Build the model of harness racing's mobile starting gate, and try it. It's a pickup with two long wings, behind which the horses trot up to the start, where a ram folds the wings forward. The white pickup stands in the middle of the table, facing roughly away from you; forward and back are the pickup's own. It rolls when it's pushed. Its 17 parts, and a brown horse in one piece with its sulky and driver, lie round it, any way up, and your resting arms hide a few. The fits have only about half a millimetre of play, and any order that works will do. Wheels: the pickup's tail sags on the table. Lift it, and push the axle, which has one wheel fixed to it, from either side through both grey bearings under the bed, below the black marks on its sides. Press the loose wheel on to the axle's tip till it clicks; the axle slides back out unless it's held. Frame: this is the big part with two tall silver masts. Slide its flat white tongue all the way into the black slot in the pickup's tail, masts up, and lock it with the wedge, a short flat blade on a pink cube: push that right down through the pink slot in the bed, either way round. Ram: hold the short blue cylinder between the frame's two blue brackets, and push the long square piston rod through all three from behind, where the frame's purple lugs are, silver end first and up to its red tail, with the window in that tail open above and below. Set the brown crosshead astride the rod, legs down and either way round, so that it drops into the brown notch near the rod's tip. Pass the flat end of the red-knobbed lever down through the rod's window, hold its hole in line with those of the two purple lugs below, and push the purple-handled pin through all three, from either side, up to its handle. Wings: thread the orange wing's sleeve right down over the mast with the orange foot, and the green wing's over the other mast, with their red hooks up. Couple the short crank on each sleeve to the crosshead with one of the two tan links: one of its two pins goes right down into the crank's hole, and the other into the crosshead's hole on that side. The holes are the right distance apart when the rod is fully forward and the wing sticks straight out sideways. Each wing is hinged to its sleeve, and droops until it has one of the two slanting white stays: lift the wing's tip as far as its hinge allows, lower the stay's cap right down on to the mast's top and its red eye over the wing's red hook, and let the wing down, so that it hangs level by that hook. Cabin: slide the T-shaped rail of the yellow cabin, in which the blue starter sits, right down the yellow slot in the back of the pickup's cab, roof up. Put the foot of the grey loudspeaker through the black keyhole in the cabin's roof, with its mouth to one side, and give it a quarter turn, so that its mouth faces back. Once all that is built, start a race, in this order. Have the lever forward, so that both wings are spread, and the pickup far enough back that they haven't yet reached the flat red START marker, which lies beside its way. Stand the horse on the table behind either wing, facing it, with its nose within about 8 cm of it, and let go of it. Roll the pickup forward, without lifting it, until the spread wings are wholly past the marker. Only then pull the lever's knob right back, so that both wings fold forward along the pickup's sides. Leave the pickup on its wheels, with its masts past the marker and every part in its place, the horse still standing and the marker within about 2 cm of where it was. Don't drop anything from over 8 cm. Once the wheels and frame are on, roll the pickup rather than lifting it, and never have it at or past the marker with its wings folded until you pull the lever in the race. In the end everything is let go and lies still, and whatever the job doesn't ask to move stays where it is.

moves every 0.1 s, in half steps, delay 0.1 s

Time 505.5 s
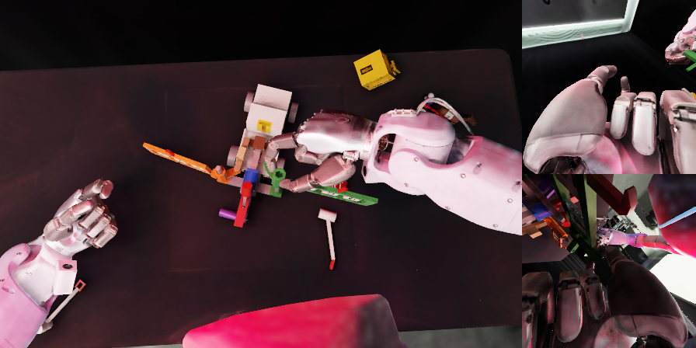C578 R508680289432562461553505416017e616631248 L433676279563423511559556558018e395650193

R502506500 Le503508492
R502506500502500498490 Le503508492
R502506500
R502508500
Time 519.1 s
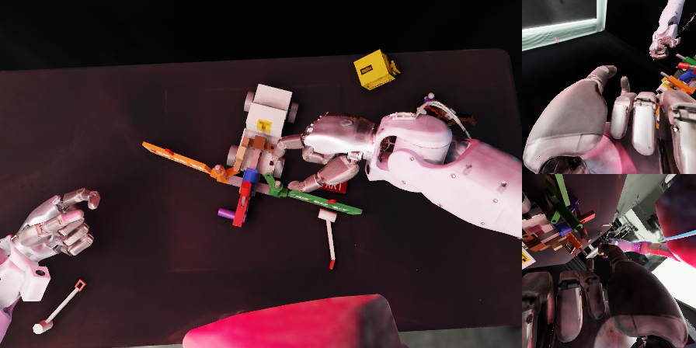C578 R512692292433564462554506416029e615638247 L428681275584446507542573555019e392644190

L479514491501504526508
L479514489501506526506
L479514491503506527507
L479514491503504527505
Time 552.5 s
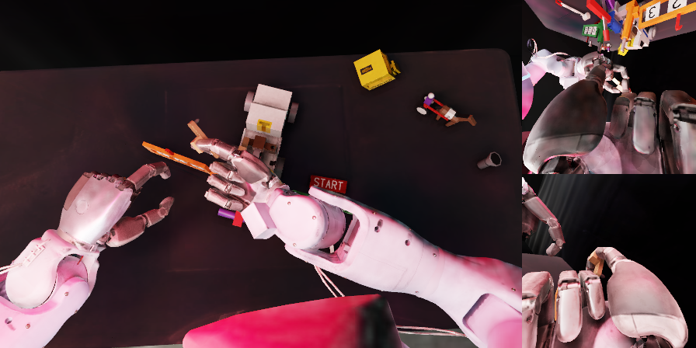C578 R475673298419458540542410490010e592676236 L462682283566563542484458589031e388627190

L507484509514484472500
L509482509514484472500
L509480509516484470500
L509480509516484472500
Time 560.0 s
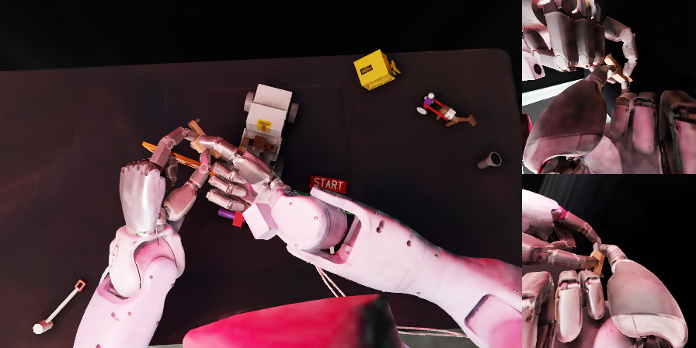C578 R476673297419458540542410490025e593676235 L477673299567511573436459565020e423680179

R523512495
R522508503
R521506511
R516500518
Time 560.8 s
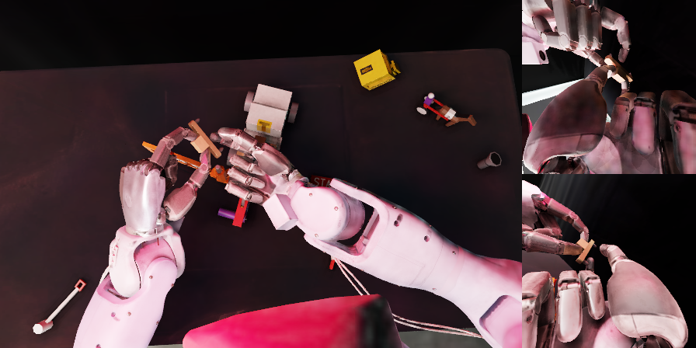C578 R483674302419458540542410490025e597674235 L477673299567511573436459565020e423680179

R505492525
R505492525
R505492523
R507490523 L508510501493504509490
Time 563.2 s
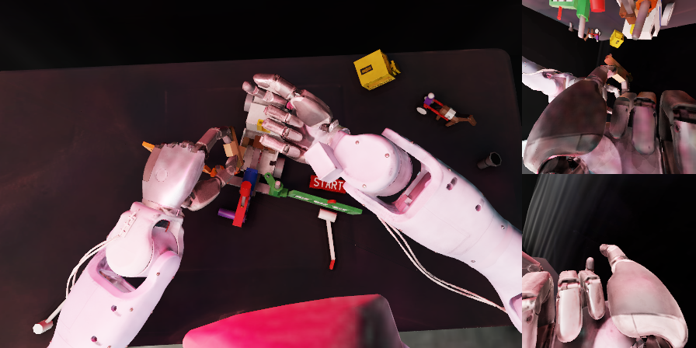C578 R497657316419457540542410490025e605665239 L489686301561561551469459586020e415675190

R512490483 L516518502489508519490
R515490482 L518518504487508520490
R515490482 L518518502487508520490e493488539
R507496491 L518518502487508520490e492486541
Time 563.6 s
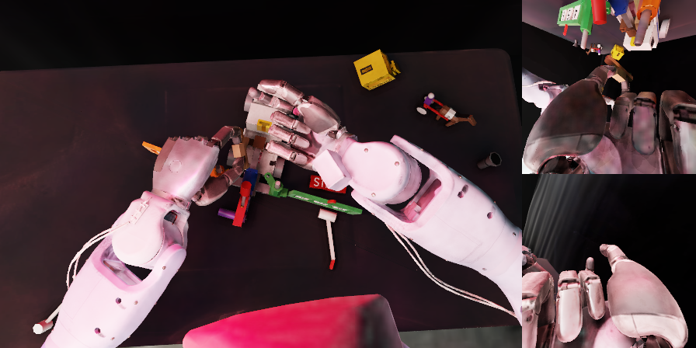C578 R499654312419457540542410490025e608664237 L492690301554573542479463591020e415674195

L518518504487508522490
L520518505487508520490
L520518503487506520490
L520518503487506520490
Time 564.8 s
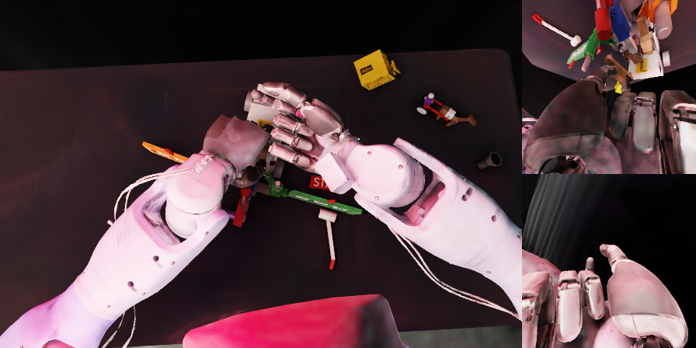C578 R500654312419458540542410490025e609664237 L502701302523596513504485599020e421670218

L508512501495504509490
L508510501493504507490
L508510501495504507490
L508508501497502506490
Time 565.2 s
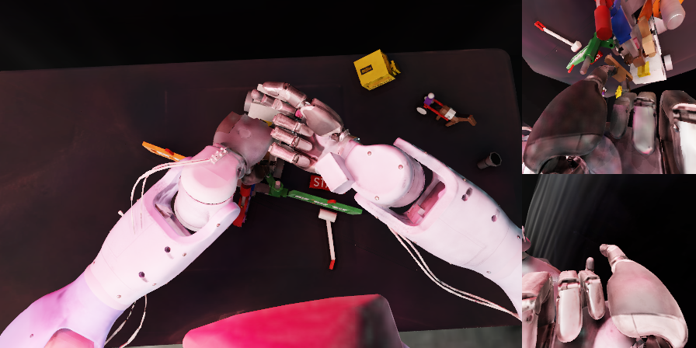C578 R500654312419458540542410490025e609664237 L503704302516598509508490599020e424670222

L504508499497502504490
L502508500497502504490
L504508501
L504508501498502502490
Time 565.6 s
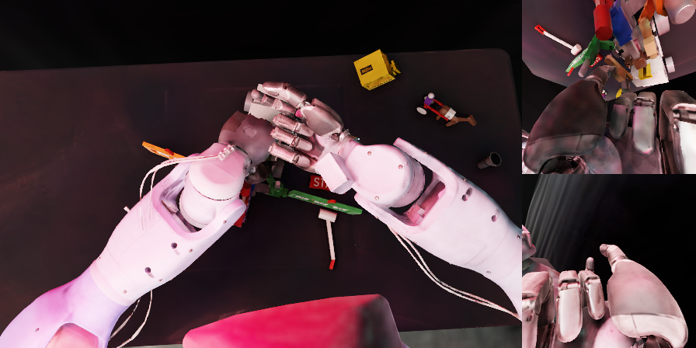C578 R500654312419458540542410490025e609664237 L504706302513599507509492599020e425669223

L502508500497502504490e498490512
L502504498e497490510
L500504500
L502506500
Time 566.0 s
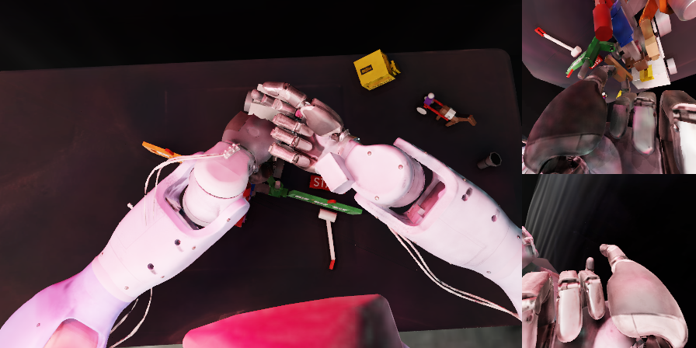C578 R500654312419458540542410490025e609664237 L505707302512599506510493599020e425668225

L502506500
L502506500498500502490
L502508500
L502506500
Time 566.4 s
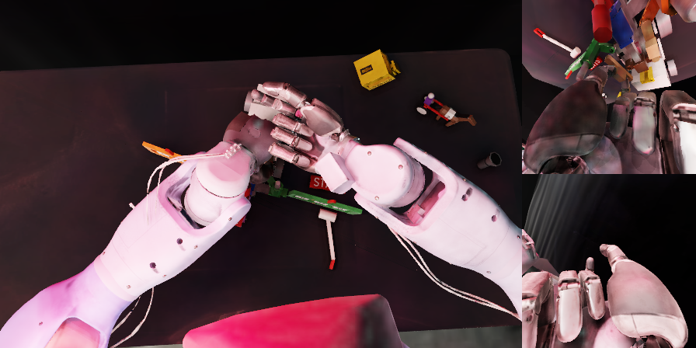C578 R500654312419458540542410490025e609664237 L505708302511599505510494599020e426668225

L502506500
L502506500500502502490
L500504498
hold
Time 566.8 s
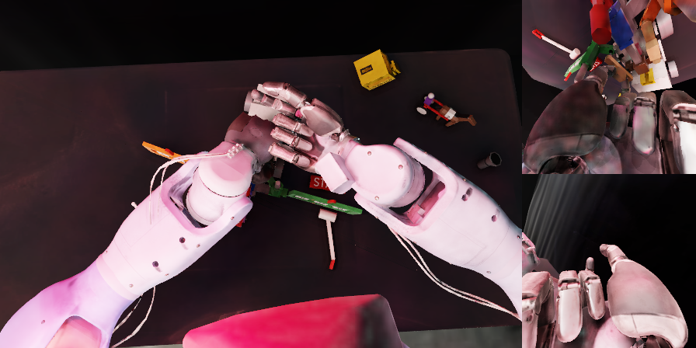C578 R500654312419458540542410490025e609664237 L505710302510599505510494599020e426669225

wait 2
L500504498506500499490
L503506496512500498490
L501506496512500498490
L500504498512500498490
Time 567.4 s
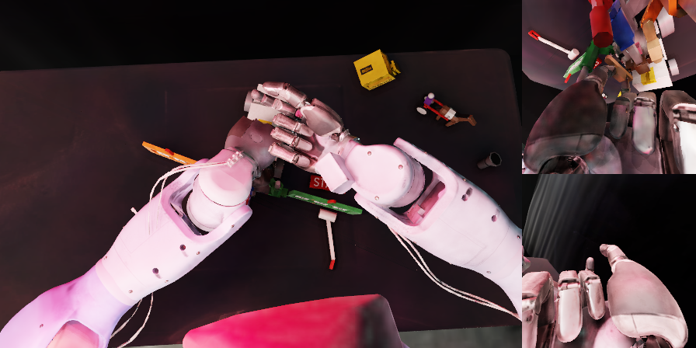C578 R500654312419458540542410490025e609664237 L505710302511599510511489599020e425669224

L500506498508500499490
L500506498e491490505
L500504500e491488509
L497504504
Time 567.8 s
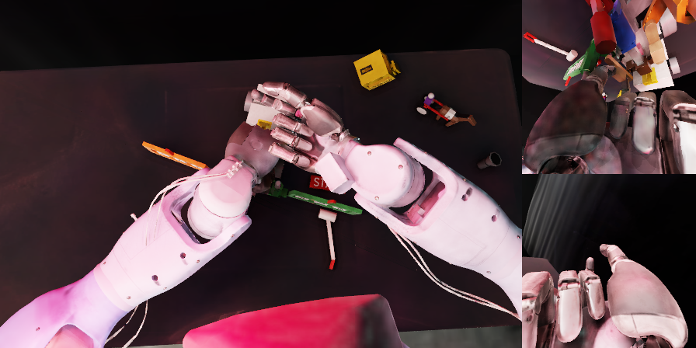C578 R500654312419458540542410490025e609664237 L506712301512598515511484598020e423669223

L498506502
L500504500
hold
L498500498500502500490
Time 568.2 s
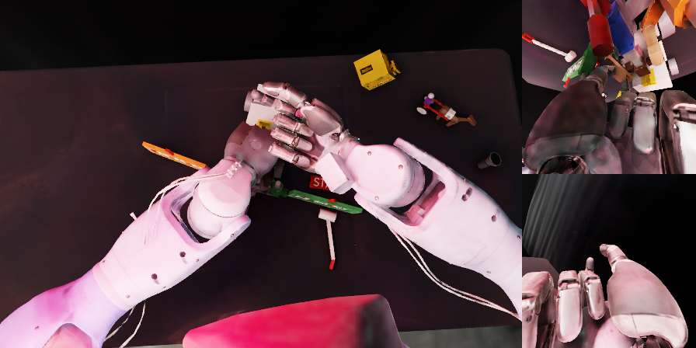C578 R500654312419458540542410490025e609664237 L505713302512598515511484598020e423668223

L498500498500504500490
L498500498500506500490
L500500502496504499490e494486513
L499502504494500501490e500486516
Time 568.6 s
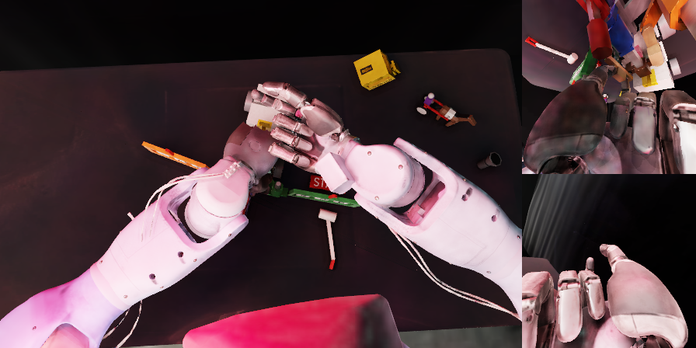C578 R500654312419458540542410490025e609664237 L505713301512598513514485598020e422667223

L499500504492498501490
L502502502490500503490
L501502504492500503490
L501502504492500501490
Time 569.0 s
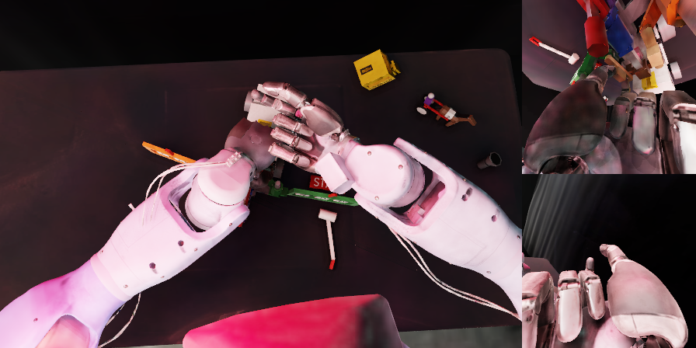C578 R500654312419458540542410490025e609664237 L505713302510599507514491599020e423666226

hold
hold
hold
hold
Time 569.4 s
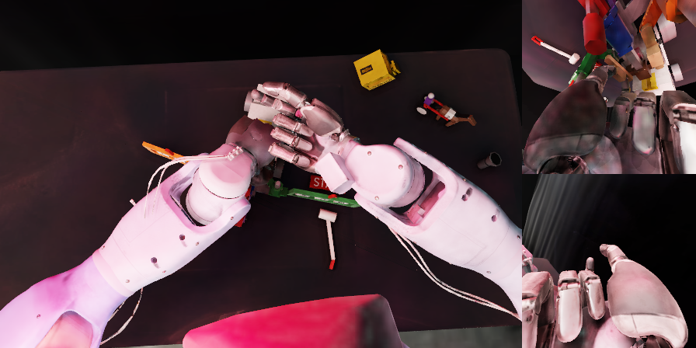C578 R500654312419458540542410490025e609664237 L505714302510599504514494599020e424665227

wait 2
L500502500
L500504500
L500506500
L500506500
L500504500
L500504500
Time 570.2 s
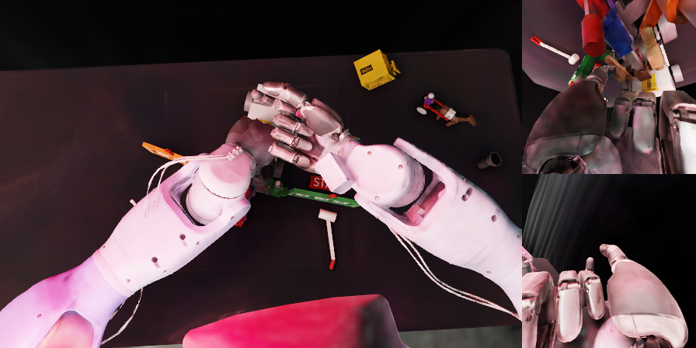C578 R500654312419458540542410490025e609664237 L505714302510599504514494599020e424665227

L500504500
L500504500
L500504500
L500504500
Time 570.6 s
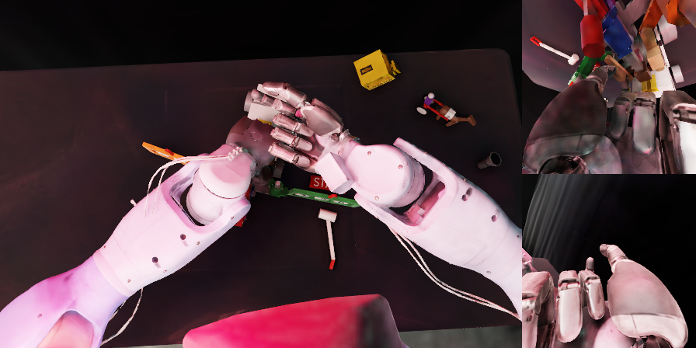C578 R500654312419458540542410490025e609664237 L505715302510599504514494599020e424666227

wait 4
L500500500
hold
hold
hold
L500500500500500500514
L500500500500500500514
L500500500500500500513
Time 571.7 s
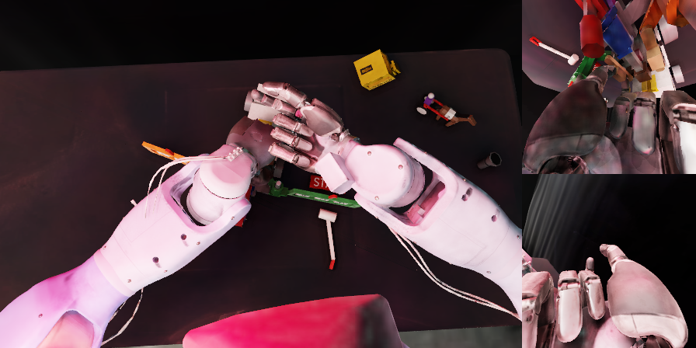C578 R500654312419458540542410490025e609664237 L505715302510599504514494599024e424666227

hold
hold
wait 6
L490462497
L483424494
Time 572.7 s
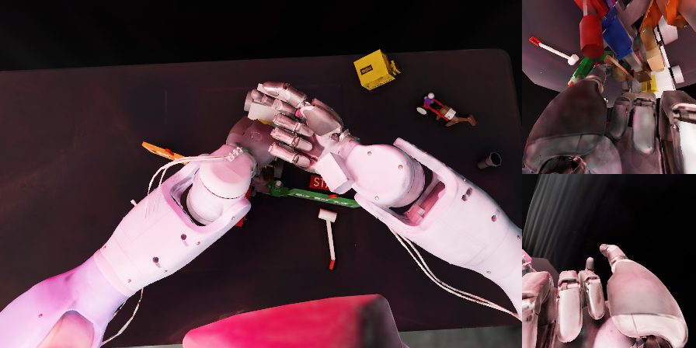C578 R500654312419458540542410490025e609664237 L505714302510599504514494599029e423665227

L459424487501502504500
L441436474503502506500
L432444469503502506500
L430450466503502506500
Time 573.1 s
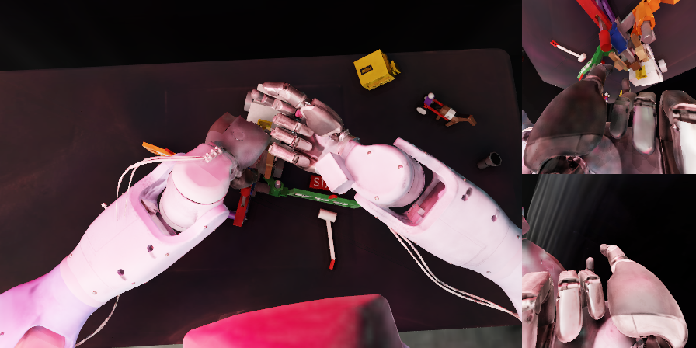C578 R500654312419458540542410490025e609664237 L496698298508600506515493599030e415660224

L430450464501502504505
L430450462499502504505e439446462
L430450462499500506500e441438460
L430448464
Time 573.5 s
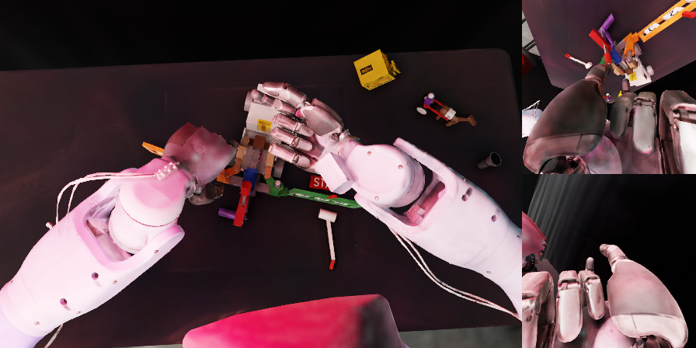C578 R500654312419458540542410490025e609664237 L481688289504600506517493598033e402651215

L430448462
L432450463499500504500
L451466473
L470482484e481462473
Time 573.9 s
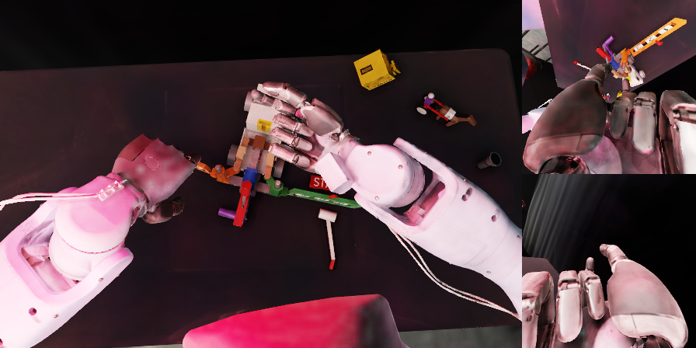C578 R500654312419458540542410490025e609664237 L468677282502600506517494598033e393640205

L485490492e490472487
L483492492
L482492487
L478494485500498500500
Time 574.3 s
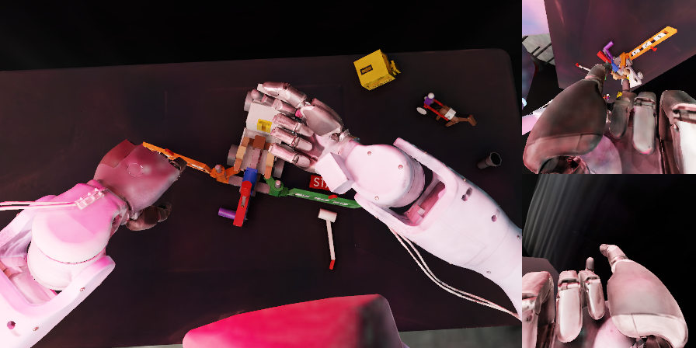C578 R500654312419458540542410490025e609664237 L464675279502600506517494598033e390634200

L478498485
L476504485
L478506485498498502500
L478510485
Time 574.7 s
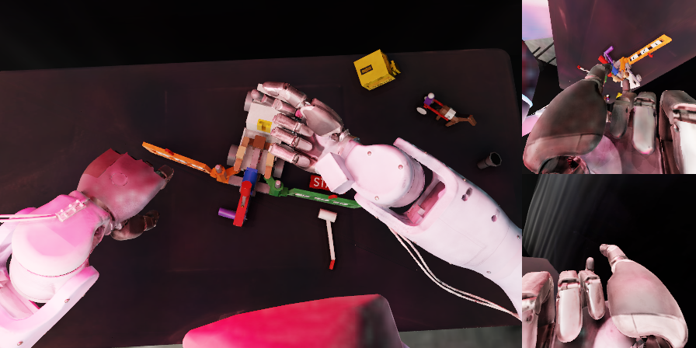C578 R500654312419458540542410490025e609664237 L459675276502600506516494598033e388629194

L478512487
L478512487
L480512485
L480512485500498500500
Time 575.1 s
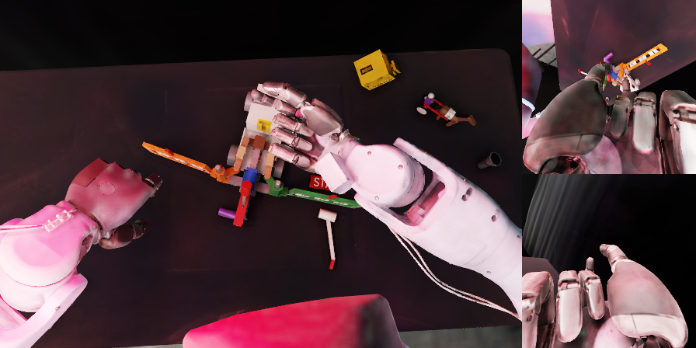C578 R500654312419458540542410490025e609664237 L454677273501600505516495599033e388625189

L480512485
L480512485
L478512485500498500500
L478514485
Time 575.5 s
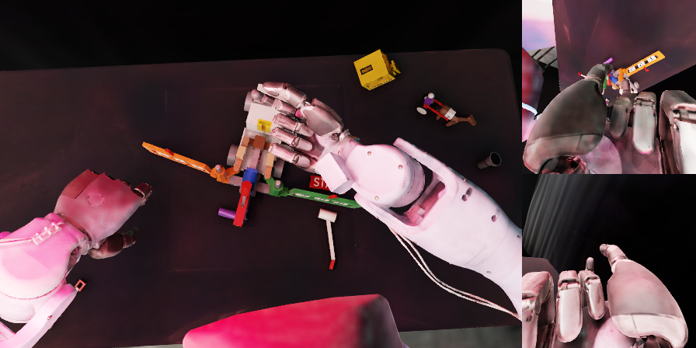C578 R500654312419458540542410490025e609664237 L450680270501600506514494599033e387621184

L480514485
L480512485498498500500
L480512485
L480512485500498498500
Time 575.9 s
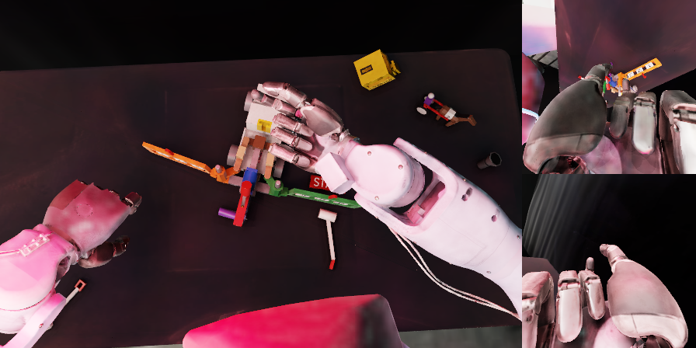C578 R500654312419458540542410490025e609664237 L446682267501600505513495599033e387616180

L480512485
L480512483
L480512483500498500500
L480514485
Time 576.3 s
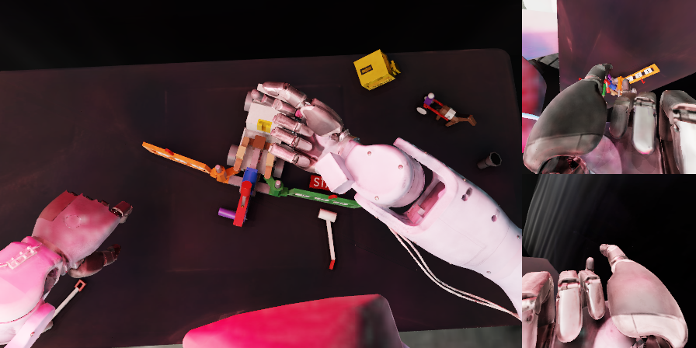C578 R500654312419458540542410490025e609664237 L442685264502600505512494599033e388612176

L480512485500498500500
L480512483
L480512483500498498500
L480512485
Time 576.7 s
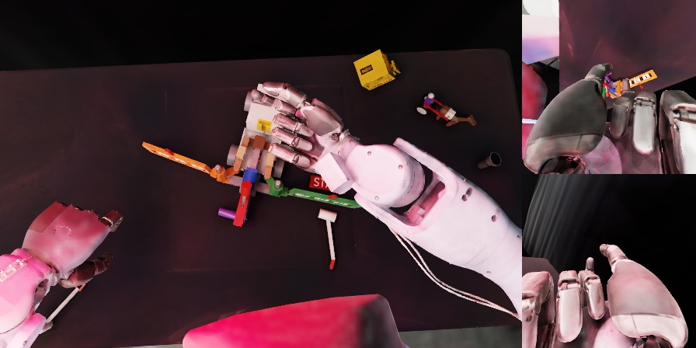C578 R500654312419458540542410490025e609664237 L438688261502600506510494599033e389608173

L480512485500498500500
L482512483500496500500
L482514483
L480514485
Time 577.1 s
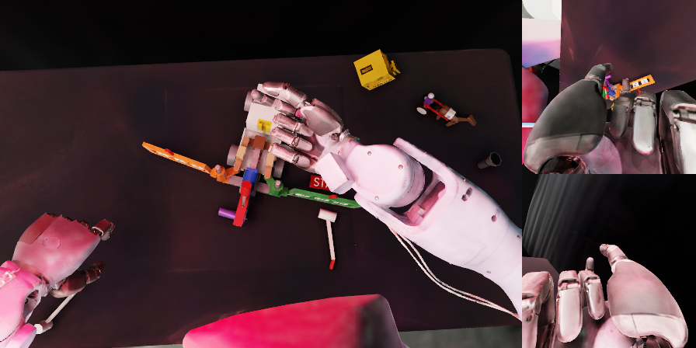C578 R500654312419458540542410490025e609664237 L434690257503600506508494599033e390604170

L480512483500498498500
L480512483
L480512483500496500500
L480512483
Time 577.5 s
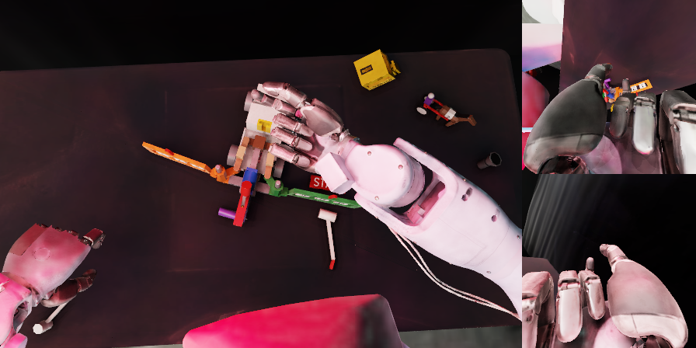C578 R500654312419458540542410490025e609664237 L430693254504600506507494600033e391602168

L480512483500498498500e504498484
L482512483500498498500e504500484
L482510487502498498500
L482512485502498498500
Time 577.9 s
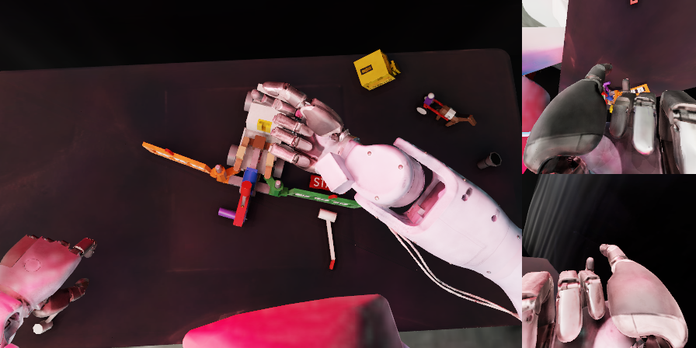C578 R500654312419458540542410490025e609664237 L426696251505600506504493600033e392600166

L482512483500496500500
L480512483
L480512483502498498500
L482512483
